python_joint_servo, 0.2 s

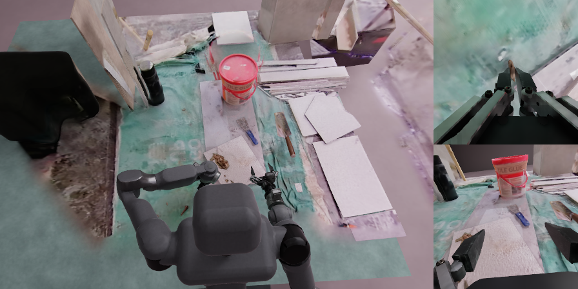R joints -101 75 34 129 13 -14 0, 419 -214 197, 95 14 -28, 15 -99 0, 88. L joints -2 -62 67 -99 -151 -37 -79, 384 82 12, 8 11 -99, 80 -60 0, 9. Camera -103 18 1442, 47 -1 -88, -5 -100 -2
right.servo_j([-1.757, 1.314, 0.592, 2.246, 0.232, -0.238, -0.007])
right.gripper.move(0.088)
left.servo_j([-0.028, -1.075, 1.173, -1.723, -2.629, -0.650, -1.372])
left.gripper.move(0.009)

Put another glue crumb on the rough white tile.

left.servo_j([-0.070, -1.075, 1.160, -1.759, -2.640, -0.665, -1.419])
left.gripper.move(0.000)
